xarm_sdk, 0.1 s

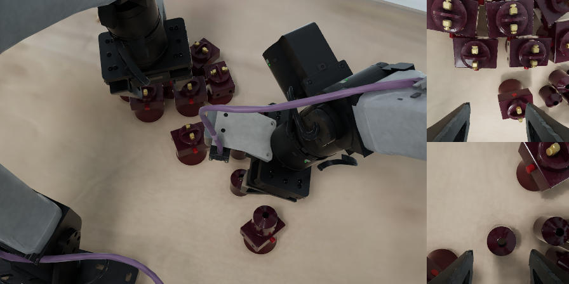R 185 29 61, -2 44 -90, 99 10 3, 44. L 247 170 110, 8 -8 -99, 41 -91 10, 45. Camera -117 2 711, 45 12 -89, 25 -97 0
right.set_servo_cartesian([184.6, 28.6, 60.7, 178.0, -26.3, 96.4])
right.set_gripper_position(413)
left.set_servo_cartesian([247.4, 169.6, 110.0, 174.0, -2.4, 24.3])
left.set_gripper_position(427)

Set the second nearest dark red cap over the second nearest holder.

right.set_servo_cartesian([185.9, 36.4, 61.6, 175.4, -28.3, 108.4])
right.set_gripper_position(418)
left.set_servo_cartesian([250.9, 170.5, 113.0, 174.2, -4.4, 23.8])
left.set_gripper_position(420)
